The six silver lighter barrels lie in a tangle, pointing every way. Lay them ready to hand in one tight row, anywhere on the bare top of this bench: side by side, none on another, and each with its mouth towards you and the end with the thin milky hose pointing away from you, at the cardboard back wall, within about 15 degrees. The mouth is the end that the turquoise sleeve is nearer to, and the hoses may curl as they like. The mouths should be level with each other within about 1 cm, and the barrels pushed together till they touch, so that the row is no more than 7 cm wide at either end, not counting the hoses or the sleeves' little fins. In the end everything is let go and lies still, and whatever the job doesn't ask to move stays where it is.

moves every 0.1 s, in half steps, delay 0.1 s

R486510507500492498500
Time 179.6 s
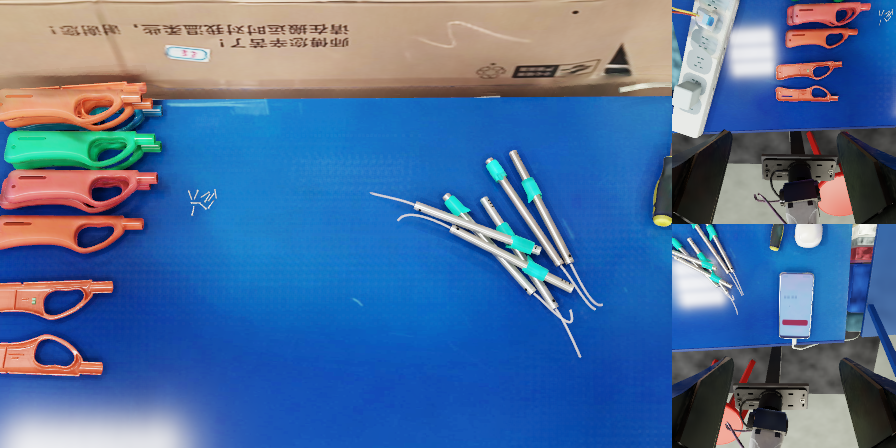C568 R584630304501588548600503493087 L406632313502589546600501494087

R473520514500486498500
R442542529500470494490
R418556541502456492490
R395568556505442490484
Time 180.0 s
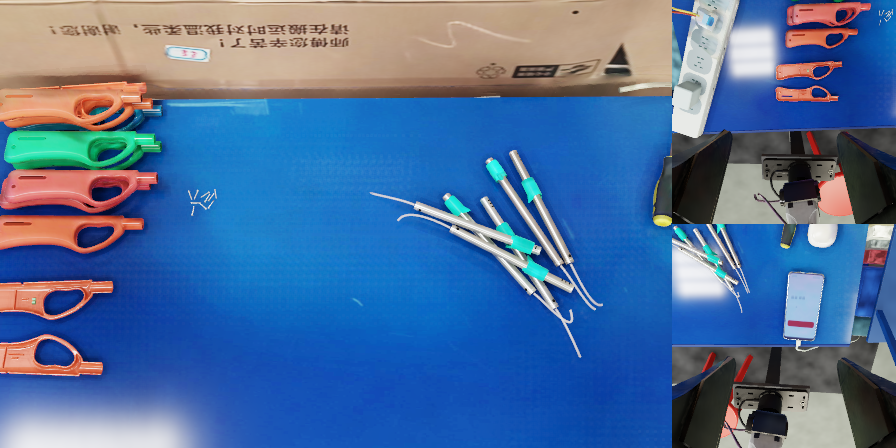C568 R578636307497589544600503502081 L406632313502589546600501494087

R386572567509436487489
R380576575513432487484
R377584583511430487490
R377592587511428487484
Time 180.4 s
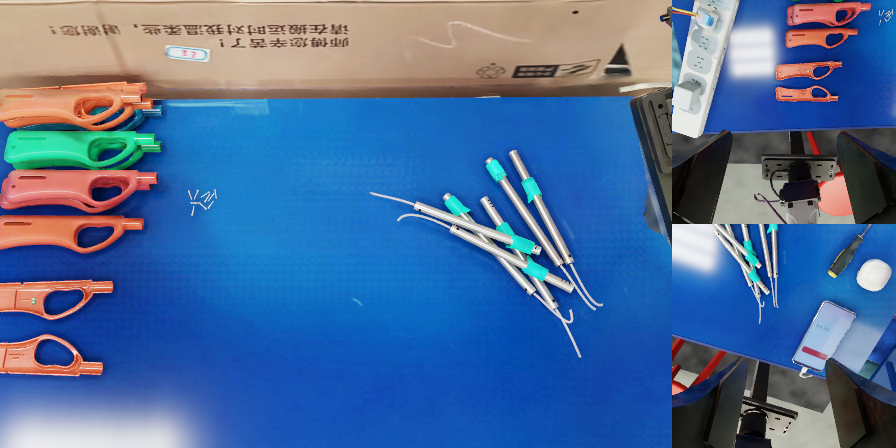C568 R558649314485590541593499537061 L406632313502589546600501494087

R375594587511428489490
R373592583513426489484
R369590584514424491490
R378582573512430493487
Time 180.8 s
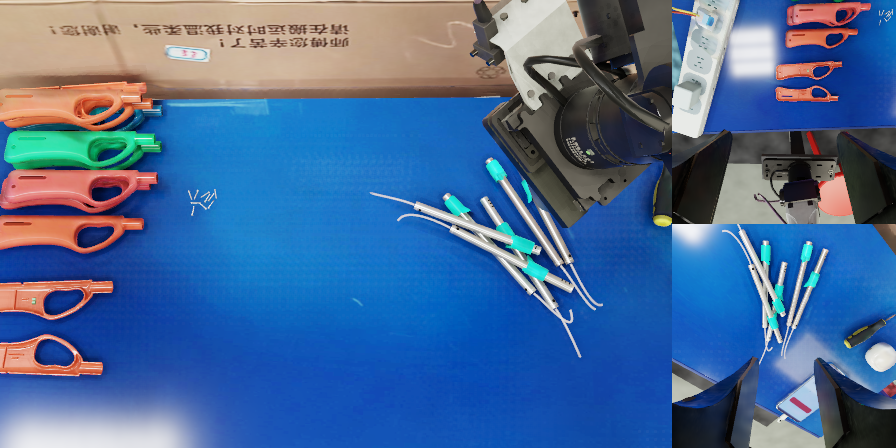C568 R539665326478591535573492568042 L406632313502589546600501494087

R386568567512436497493
R411532557512450503493
R431510546512462507500
R456494531510476507500
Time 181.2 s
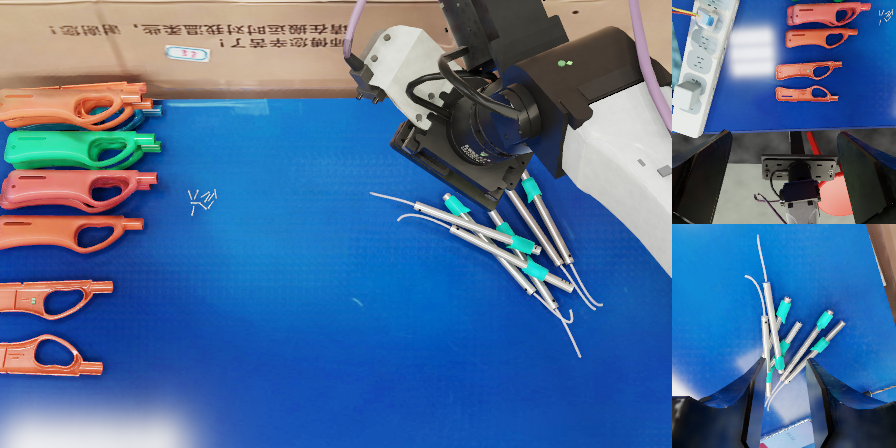C568 R524678335474592529550488585031 L406632313502589546600501494087

R469492516506484508500
R474494507502488508500
R476494505500490508500
R476494505500492506500
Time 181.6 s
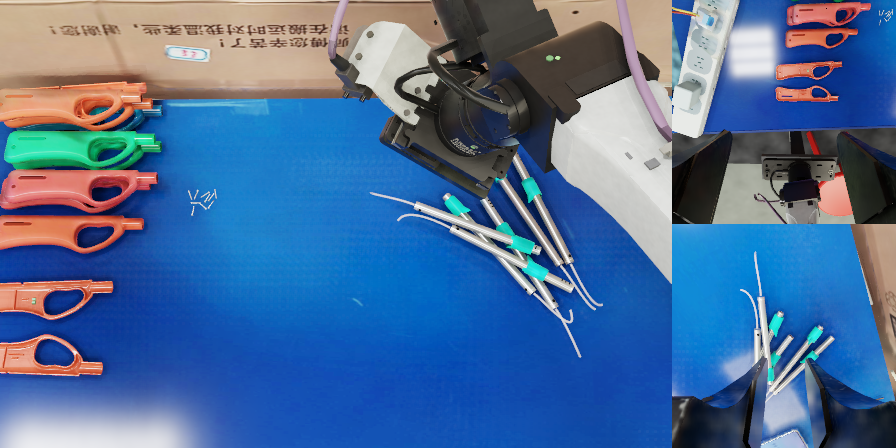C568 R522678337472591530546485588030 L406632313502589546600501494087

R478494505500494506500
R478496505500494506500
R480498503500494506500
R480498503500494506500
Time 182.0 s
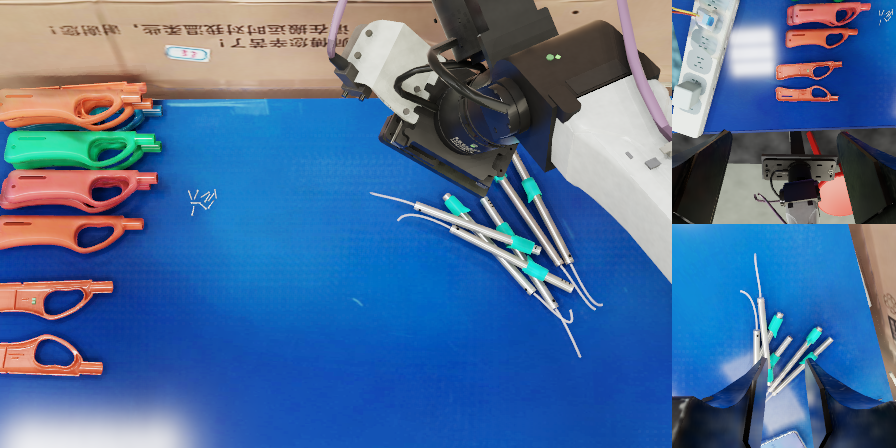C568 R522678338471591530545485588030 L406632313502589546600501494087

R480498503498494506500
R480498501498494506500
R480498501498494506500
R480498501498494506500
R480498501498494506500
R480498501498494506500
R482498501498494504500
R488500499
R494500498
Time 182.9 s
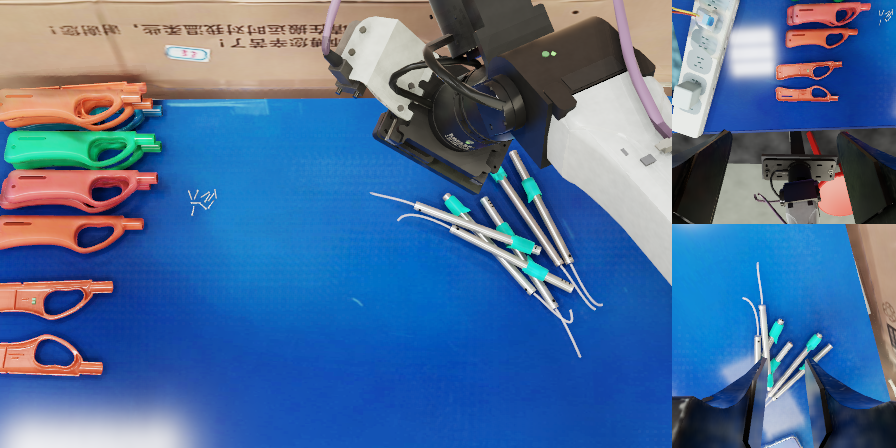C568 R520678338469590530544486589030 L406632313502589546600501494087

hold
hold
hold
R496528494494498494500
R492554492487498491500
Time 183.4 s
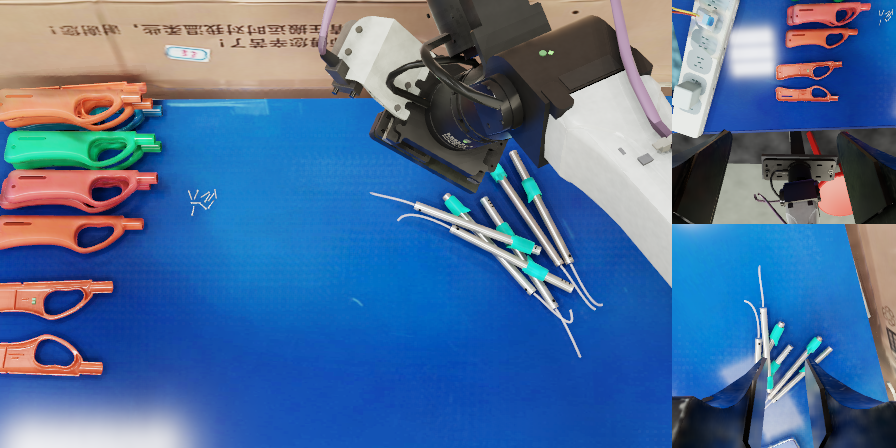C568 R519678338468590530543486589030 L406632313502589546600501494087

R491588488479498485500
R495606486477498481500
R505588486481500483500
R511560489487502487500
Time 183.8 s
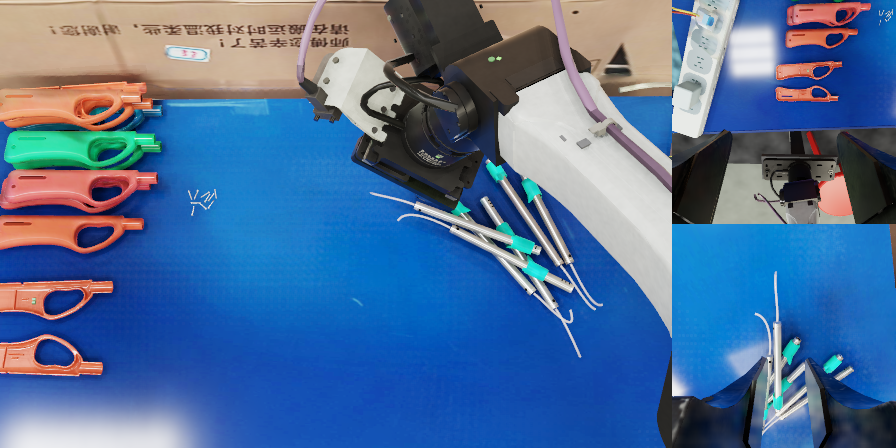C568 R517691337472594519540494591030 L406632313502589546600501494087

R514524495495502490500
R512506499500504492500
R512502499500504492500
R512502499500504492500
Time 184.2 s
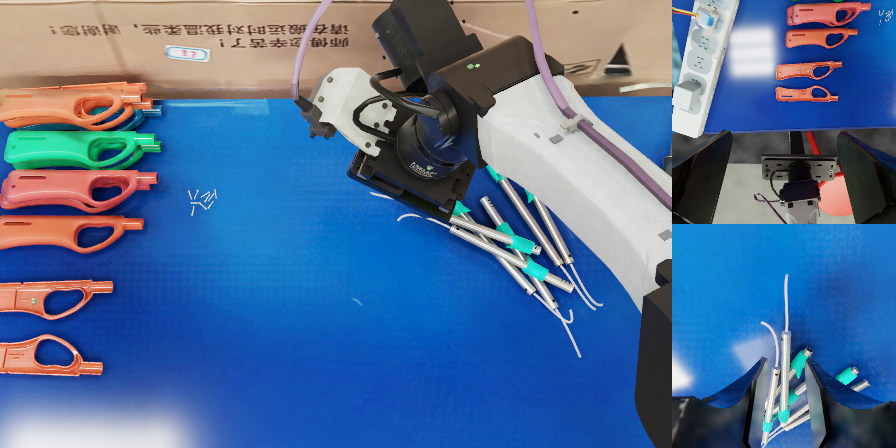C568 R516696336474595515540496592030 L406632313502589546600501494087

R514504499500504492500
R514506497500504492500
R516506495498504492500
R516506495498504492500
R516506495498504492500
R514506495498504492500
R516506495498504492500
R514506497500502492500
R514506497500502494500
R514506495500502494500
R514506495498502494500
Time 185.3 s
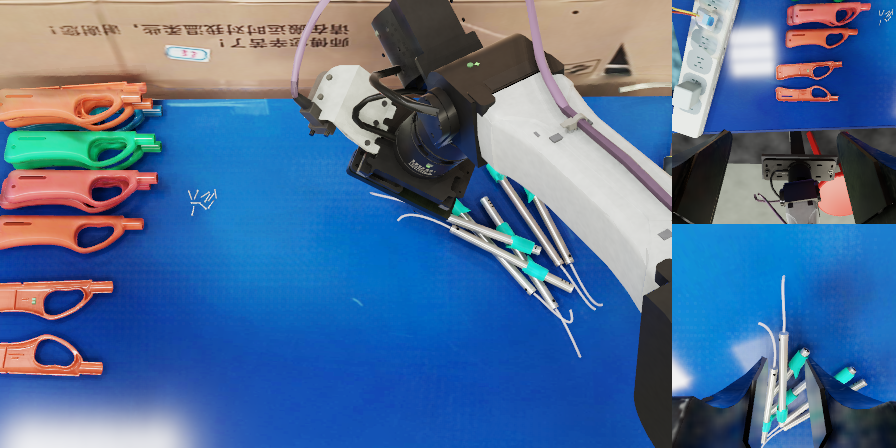C568 R516696337475595516540496592030 L406632313502589546600501494087

R514506495498502494500
R514506495498504494500
R512506495498502494500
R514504495498502494500
R514506495498502494500
R512506495498502494500
R514506495498504494500
R514504495498502494500
R512504495498502494500
R512506495498502494500
R510516497496504496500
R506524500494504498500
R508538496492504496500
R510544493490502495500
R510542493490502495500
R510540493490502495500
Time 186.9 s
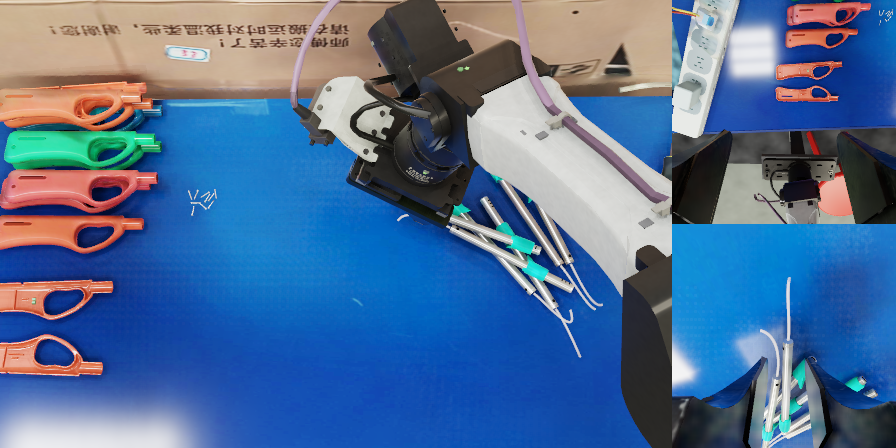C568 R517701336477597511540499592030 L406632313502589546600501494087

R510534493492504496500
R508528496494504496500
R508522496494504496500
R508526494494502496500
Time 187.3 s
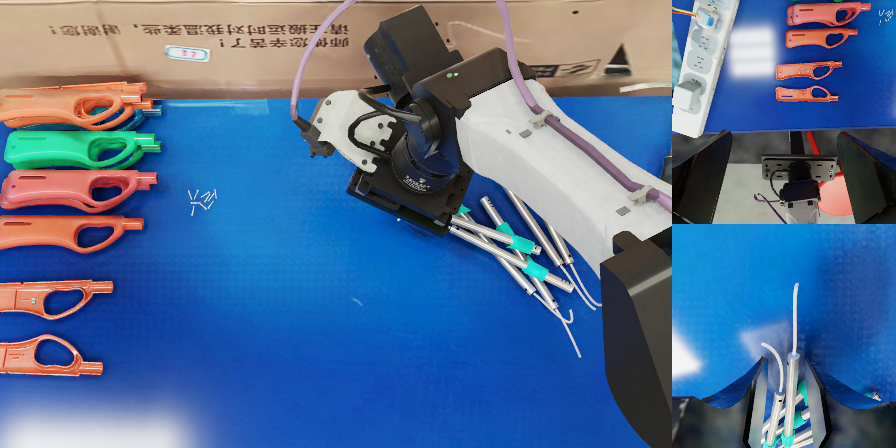C568 R517706335479597508540502592030 L406632313502589546600501494087

R510526493494502496470
R512526491494502496470
R511524487492504496485
R511524485490504497493
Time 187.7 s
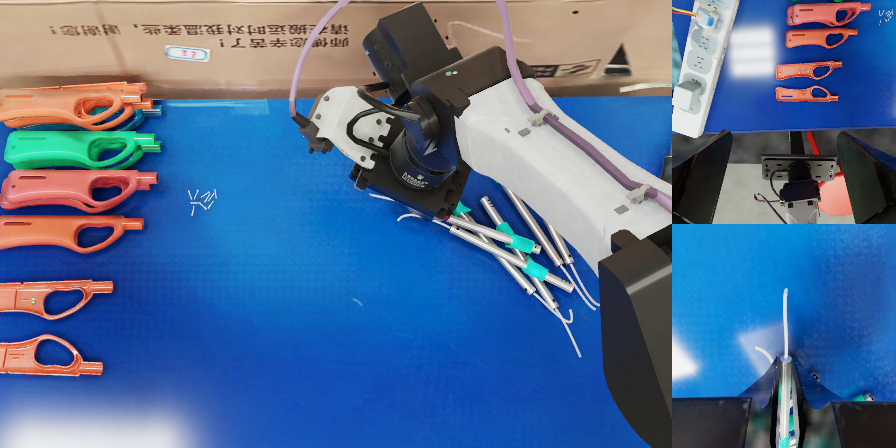C568 R517706336478597509540500592007 L406632313502589546600501494087

R511524483490504497493
R511524485490504497493
R508494492498502500493
R504464500506504504493
R500432506512502507493
R499400512521504513493
R484386507521512513493
R470386500519520513493
R443422477506542508493
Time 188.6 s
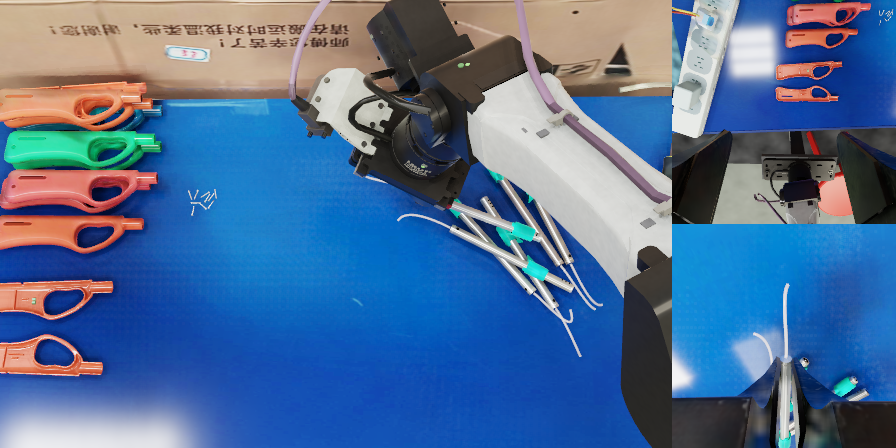C568 R516697338475595516541496591008 L406632313502589546600501494087

R418452463496558504493
R397468448488580503493
R391484442484596501493
R394506438480608501493
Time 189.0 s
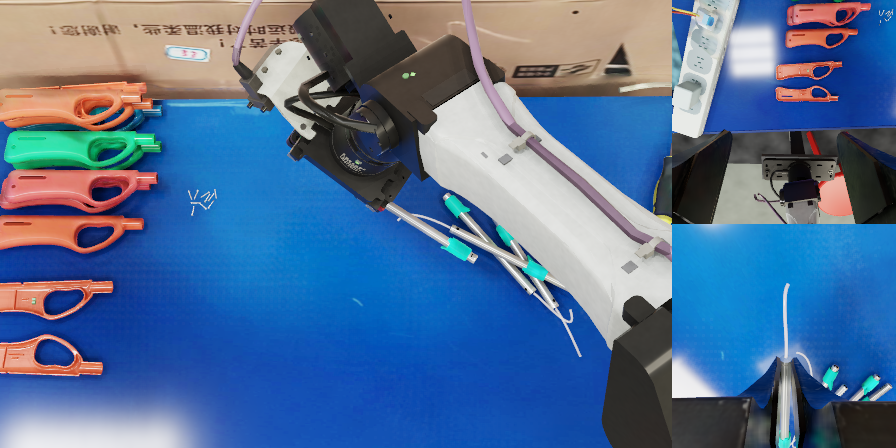C568 R498688333472593523560498580008 L406632313502589546600501494087

R400518434480614499493
R404516435484616501493
R401508442490618503493
R415518449494610502493
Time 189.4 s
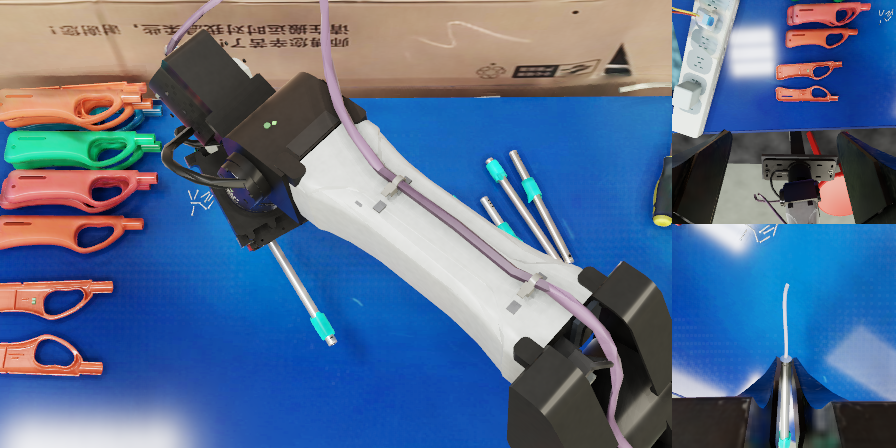C568 R476689322479594526589507545008 L406632313502589546600501494087

R431534456496600498493
R472562466493580488493
R499580478491564482493
R527580488491544478493
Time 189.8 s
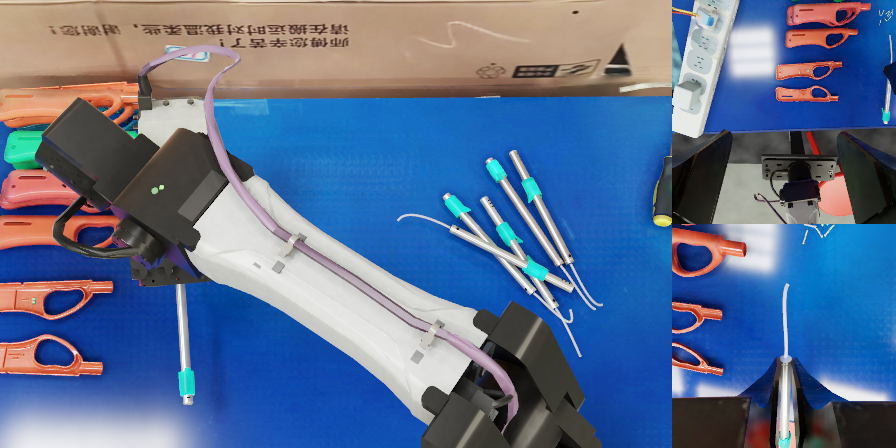C568 R460694314486594530599512507008 L406632313502589546600501494087

R536568494495528478493
R538542504497520482493
R537528508499514484493
R537524508499512484493
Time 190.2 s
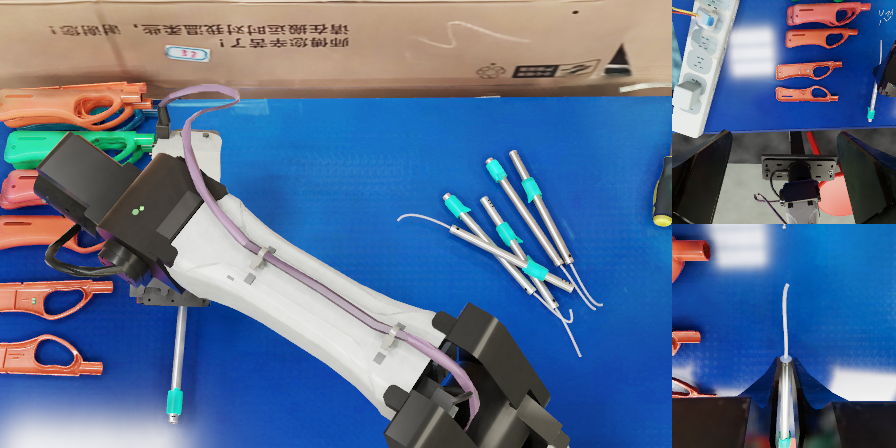C568 R460703312494596527600508496008 L406632313501589546600501494087

R535520508501510486493
R533512508501510486493
R531508508501508488493
R531508508501508488493
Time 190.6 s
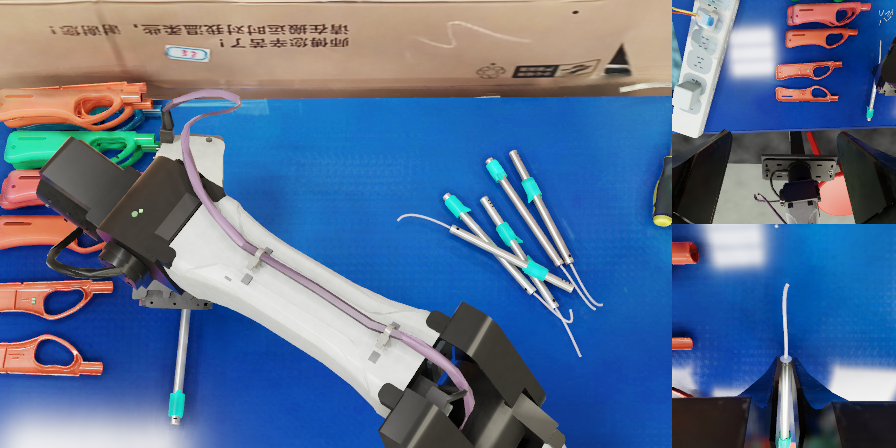C568 R460704312495596527600506494008 L406632313501589546600501494087

R531508508501508488493
R531508508501508488493
R531508508501508488493
R531508508501508488493
R531508508501508488493
R527508509501506490493
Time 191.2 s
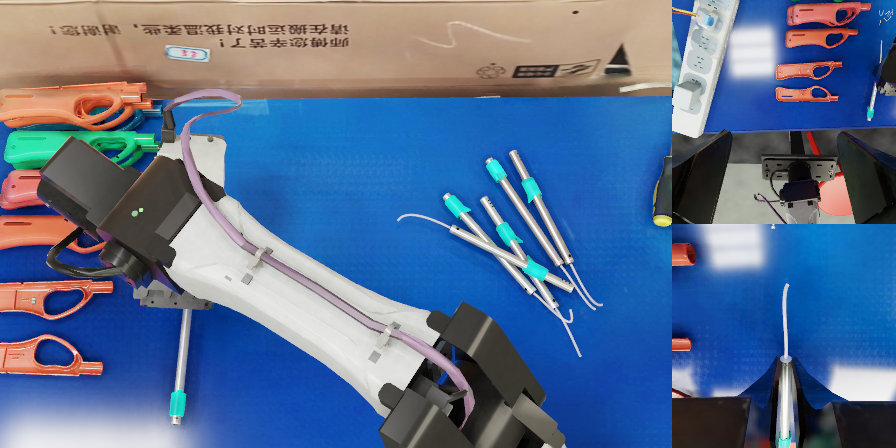C568 R461704312497596527600505494008 L406632313501589546600501494087

R520508505502504492493
R512506501500502494493
R508506498
R506506496
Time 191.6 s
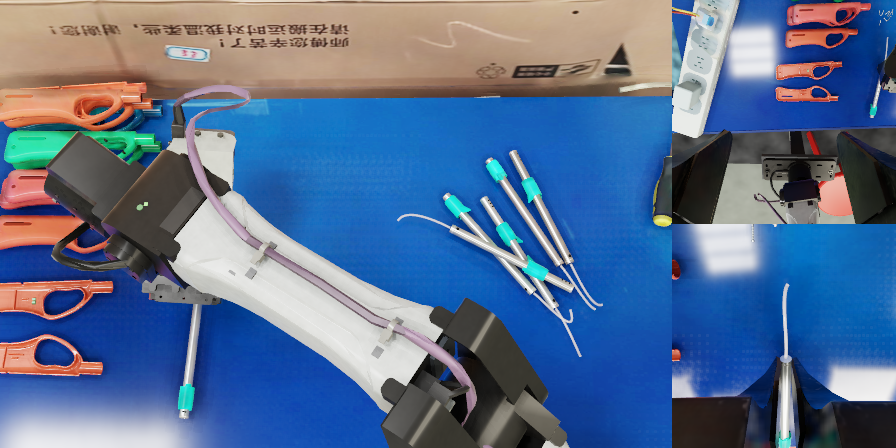C568 R463705313500596528600503491008 L406632313501589546600501494087

R504504498
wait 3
R504510498
R506522496498500496493
R508526496498500494493
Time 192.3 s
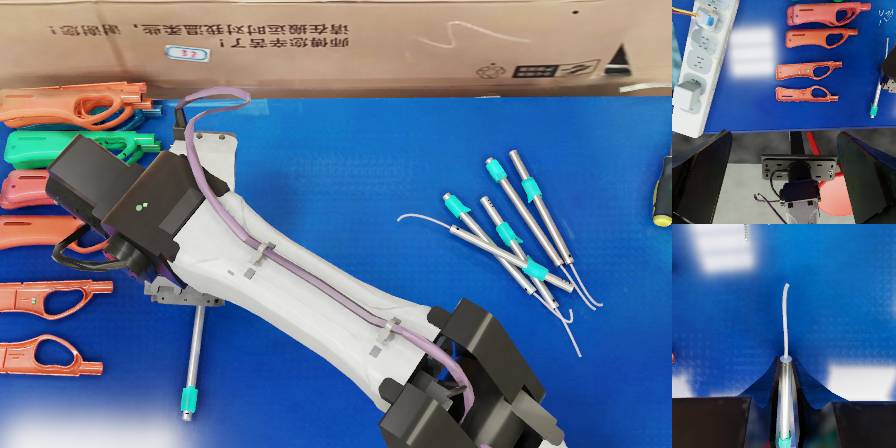C568 R464705313501596527600501491008 L406632313501589546600501494087

R504526498
R504524498498500496514
R504524498498500496510
R504524498498500496508
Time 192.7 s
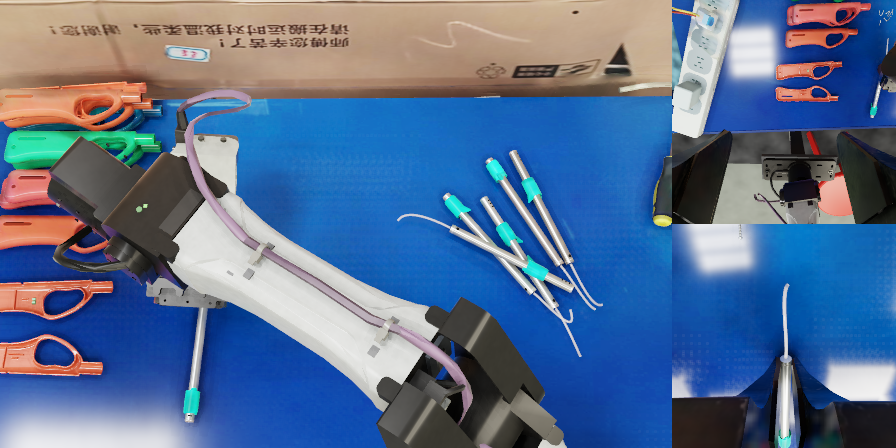C568 R464706312502596527600501491013 L406632313501589546600501494087

R506524496
R506524496
R506524496
R500498500502500500500
R494470504504500506500
R490442507509500512500
R486412509513500517500
R501396512513494517500
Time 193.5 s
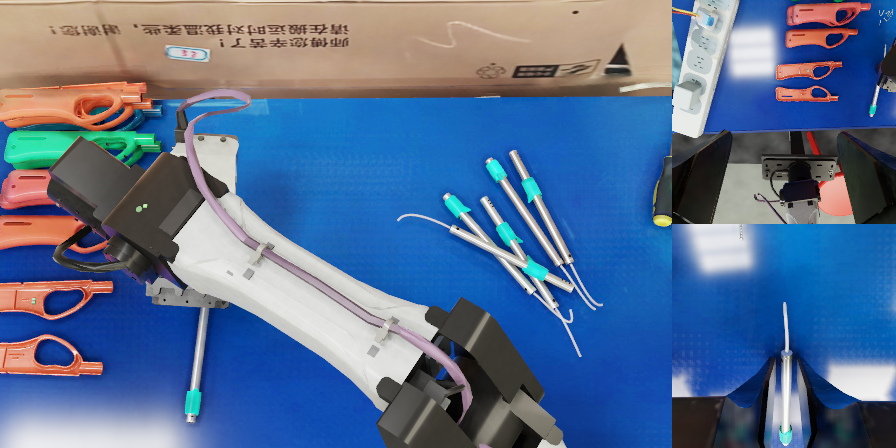C568 R464706313502596527600501491017 L406632313501589546600501494087

R515382515515486517500
R549392521513472511500
R578410526510458505500
R604426530508442500504
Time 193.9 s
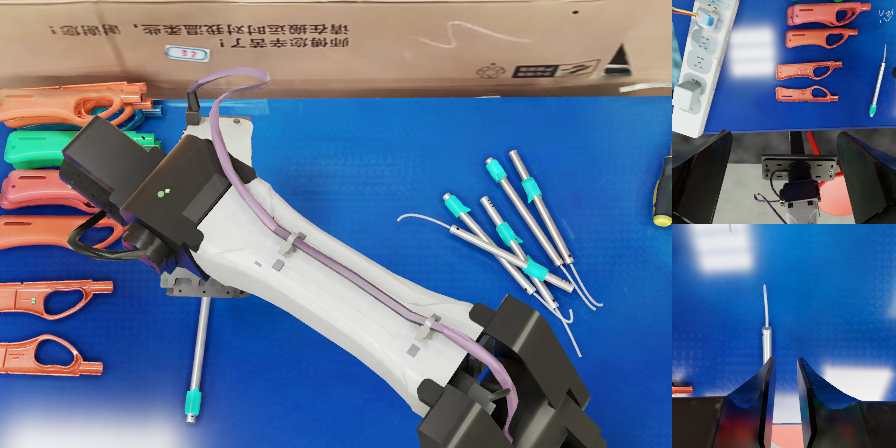C568 R471696313501596528600500496017 L406632313501589546600501494087

R616432531508430500500
R618432529508420500505
R618428527510416501500
R614428530512412501500
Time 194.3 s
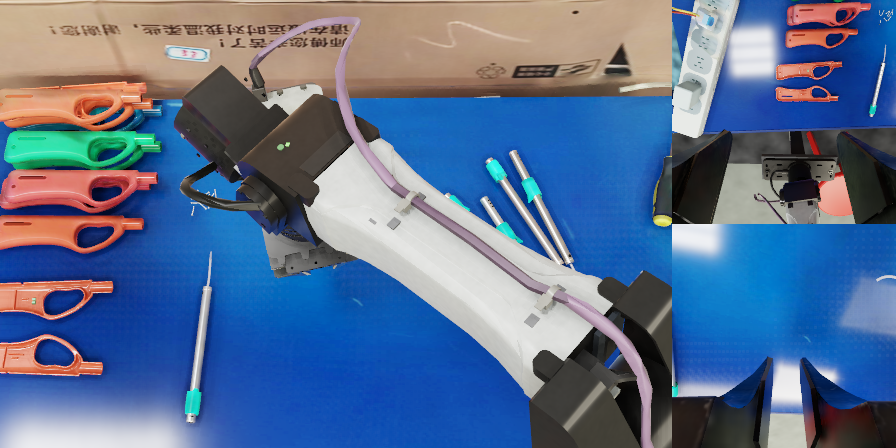C568 R495690317502596526597492522022 L406632313501589546600501494087

R616432527512410501500
R620436527514408499505
R622440525514408499505
R606446524516414501505
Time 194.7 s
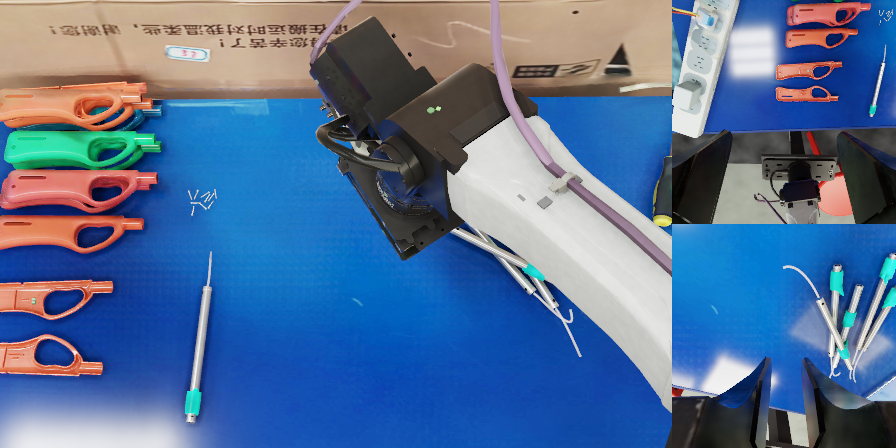C568 R519683321499597526583487554026 L406632313501589546600501494087

R589450523516420501500
R553476517510434503500
R529502512504446504500
R500518506500462504500
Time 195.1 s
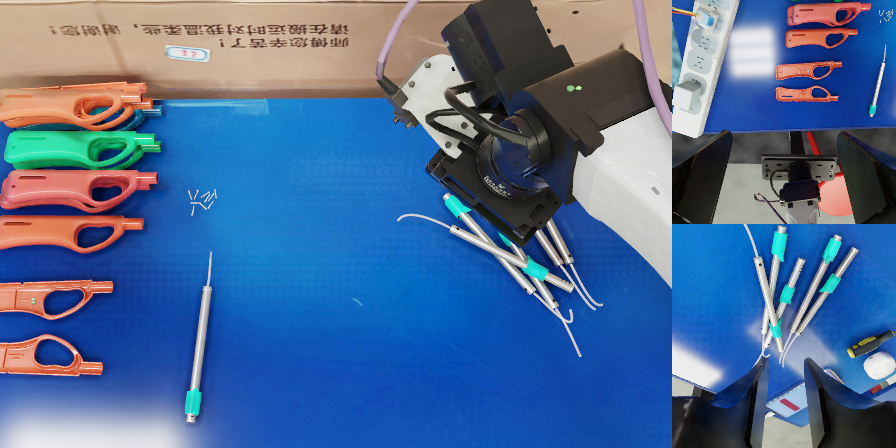C568 R537679325496597525563483575029 L406632313501589546600501494087

R488524505498474506500
R480518505500482508500
R480516503501486510500
R478510503503488510500
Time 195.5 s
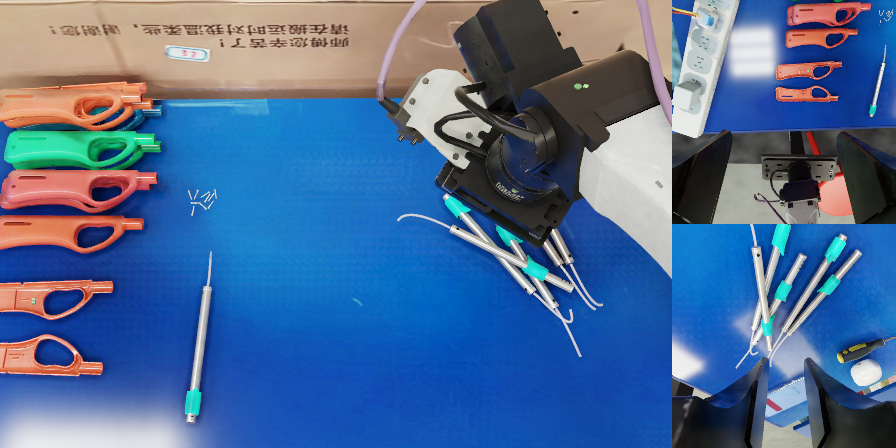C568 R539681325496597523555483582029 L406632313501589546600501494087

R478508503503490512500
R480508503503490510500
R480506503503492510500
R480506503503492510500
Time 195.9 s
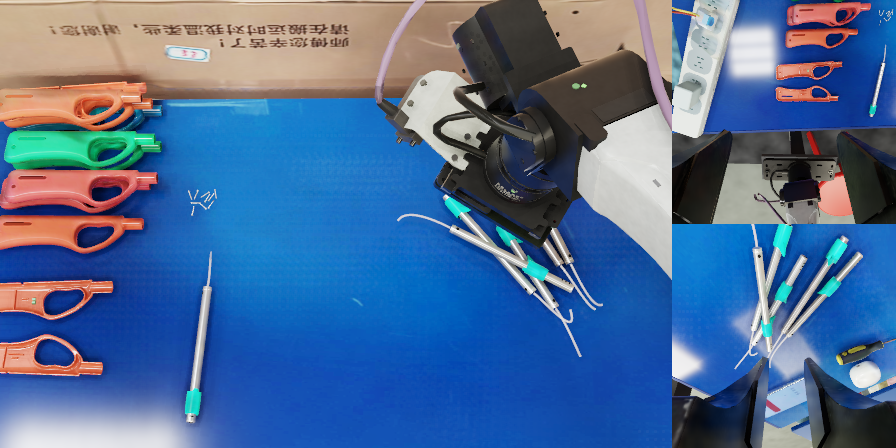C568 R538681325496597522554484582029 L406632313501589546600501494087

R480508503503492510500
R480506503503492510500
R480506503503492512500
R480506503503492512500
R480506501503492510500
R480506503503492510500
R480506503503492510500
R482506503503492510500
R480506503503492510500
R480506503503492510500
R480506503503492510500
R480506503503492510500
R480504503503492510500
R484506501503494510500
R490502501502496508500
R492500500502496506500
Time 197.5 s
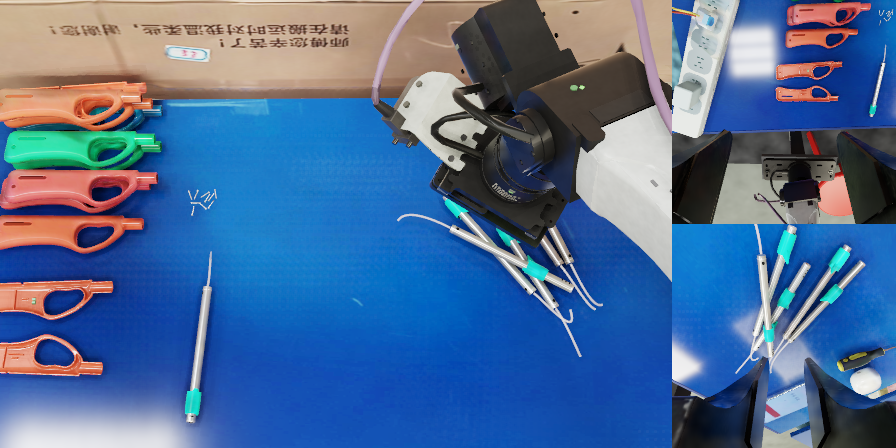C568 R537682325493597522553485583029 L406632313501589546600501494087

R492498500502496506500
R492496500502496504500
R492496500502496504500
R492496500
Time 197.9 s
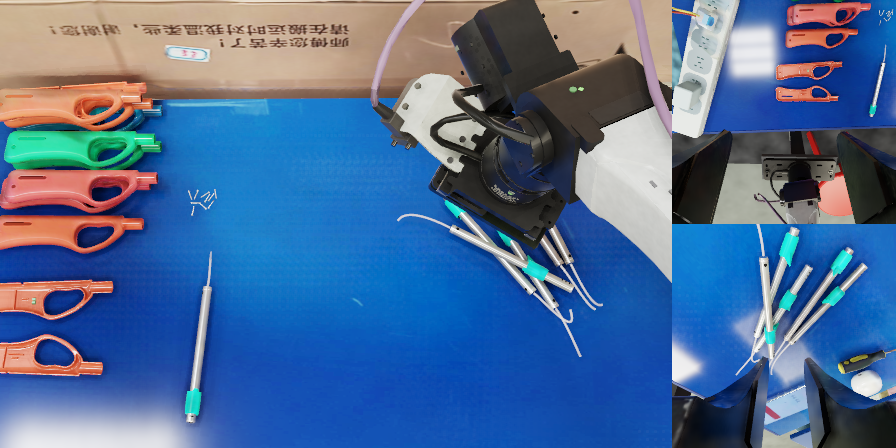C568 R537682325492597522553485584029 L406632313501589546600501494087

R498514500498498500490
R504530498492498494490
R506560494483498491493
R505582488475498489500
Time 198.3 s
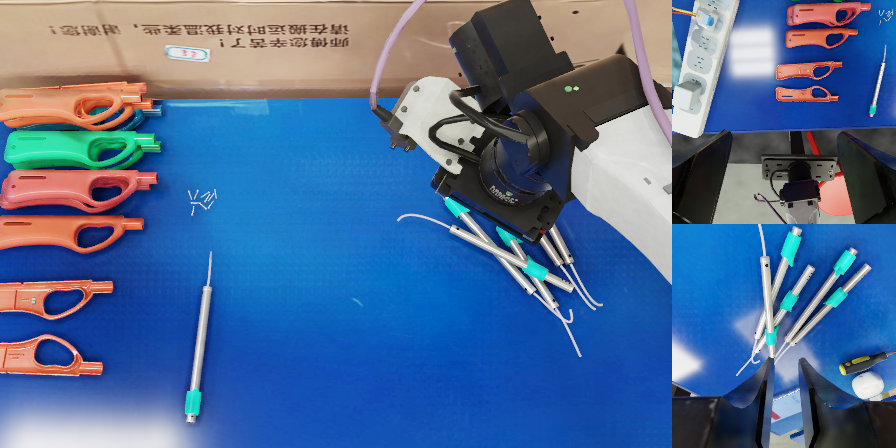C568 R537685325493598519553487584019 L406632313501589546600501494087

R507586486475498489500
R507580484475498489500
R507562486481498491500
R505548488486498495500
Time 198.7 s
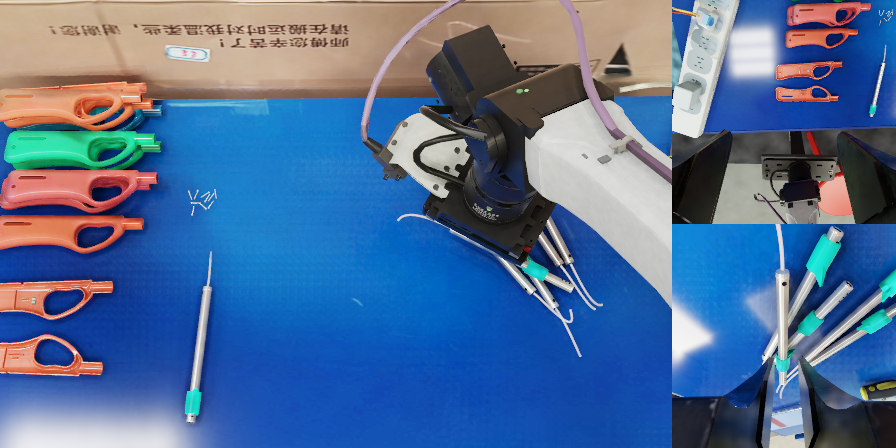C568 R538700323500600505552496585019 L406632313501589546600501494087

R504528494492498496500
R502516496
R500508498
R500508498
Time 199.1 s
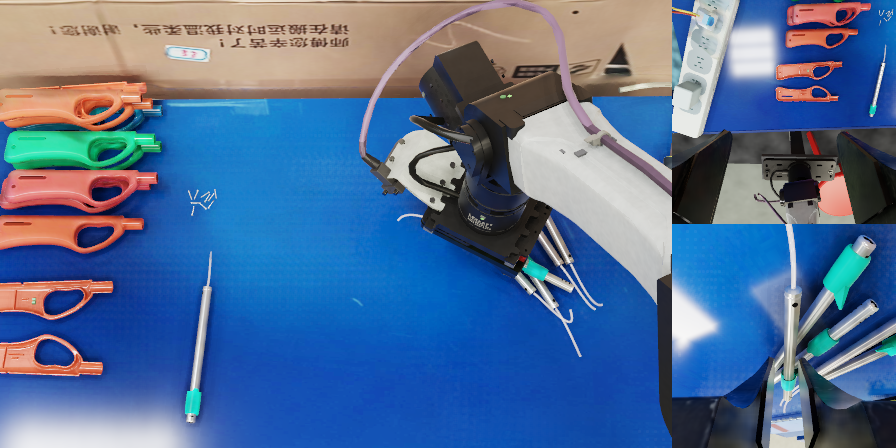C568 R539705322502600500551499586019 L406632313501589546600501494087

R500506498
R500506498
R500506498
R500506498
R502508498
R502506498
R502506498
R500506498
R500506498
R500506498
R502506498
R502506498
R502506498
R500506498
R502506498
R502506498
R502506496
R502506496
R502506496
R502506496
R502506496
R502506496
R502506496498500498481
R502506496498500498481
R498506492496502500492
R500506492496502502493
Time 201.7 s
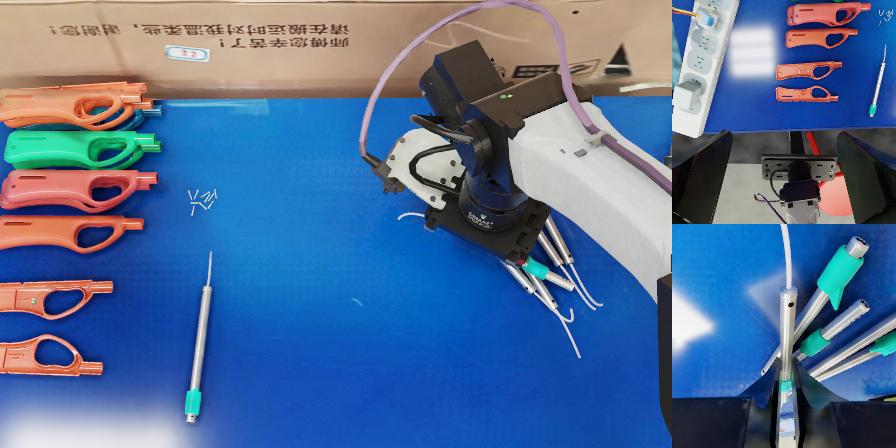C568 R539704322503600501551497586008 L406632313501589546600501494087

R500506492496502502493
R500506492496502502493
R494488496500502504493
R492470502506500506493
R490450507513500509493
R489430513519502511493
R474420509521508513493
R456416506521514515493
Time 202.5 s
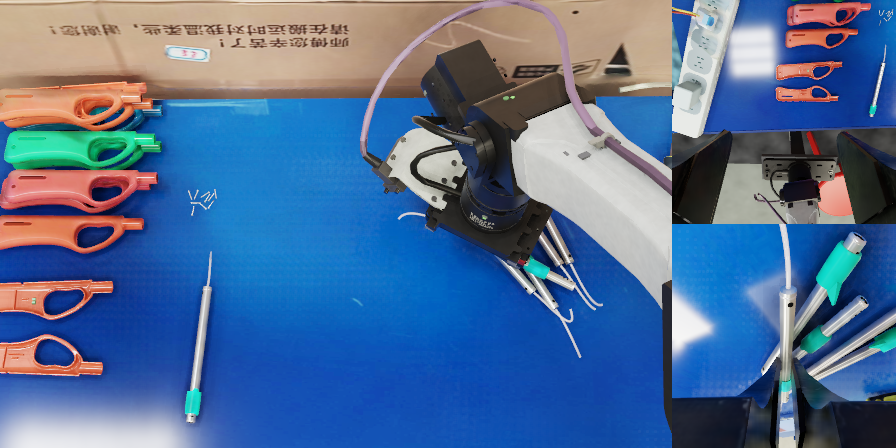C568 R539703323502600503551496586008 L406632313501589546600501494087

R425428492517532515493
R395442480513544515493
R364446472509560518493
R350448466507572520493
